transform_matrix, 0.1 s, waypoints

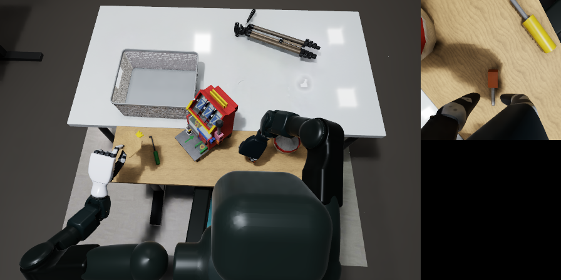R 413 -103 65, 4 -10 -99, -82 56 -9, 25, tips -30 58 214, -22 100 207, -28 67 143, -46 80 131, -69 90 130. L 372 383 228, 86 -48 -16, 32 28 91, 4, tips 10 82 216, 3 108 212, 16 73 152, 34 84 140, 58 94 142. Camera 22 49 1137, 39 3 -92, 3 -100 -1
right matrix: -0.566 -0.823 0.042 0.413 -0.822 0.561 -0.097 -0.103 0.056 -0.089 -0.994 0.065; gripper: 0.025; thumb: -0.030 0.058 0.214; index: -0.022 0.100 0.207; middle: -0.028 0.067 0.143; ring: -0.046 0.080 0.131; little: -0.069 0.090 0.130
left matrix: 0.394 0.320 0.862 0.372 0.831 0.275 -0.483 0.383 -0.391 0.907 -0.157 0.228; gripper: 0.004; thumb: 0.010 0.082 0.216; index: 0.003 0.108 0.212; middle: 0.016 0.073 0.152; ring: 0.034 0.084 0.140; little: 0.058 0.094 0.142

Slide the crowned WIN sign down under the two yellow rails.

right matrix: -0.573 -0.818 0.042 0.404 -0.818 0.569 -0.087 -0.088 0.047 -0.084 -0.995 0.088; gripper: 0.032; thumb: -0.030 0.059 0.214
left matrix: 0.396 0.326 0.859 0.376 0.829 0.276 -0.487 0.370 -0.396 0.904 -0.161 0.235; gripper: 0.000; thumb: 0.010 0.081 0.216; index: 0.003 0.109 0.212
